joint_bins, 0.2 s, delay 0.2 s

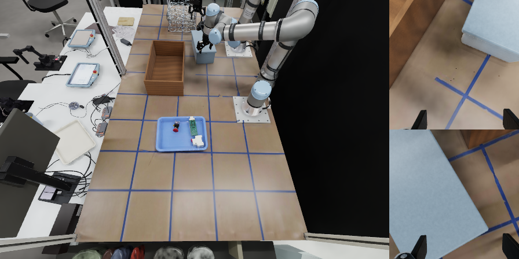R joints 57 -102 115 -100 -79 -102, 416 -422 224, 3 20 -98, 93 -36 -4, 88. L joints -119 -88 -111 -63 83 30, 354 -7 218, 5 -18 -98, -86 -52 5, 88. Camera 468 1133 999, -4 -50 -86, -100 0 4

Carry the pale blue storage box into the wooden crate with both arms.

124 130 129 128 128 114 255 125 125 127 133 127 133 255
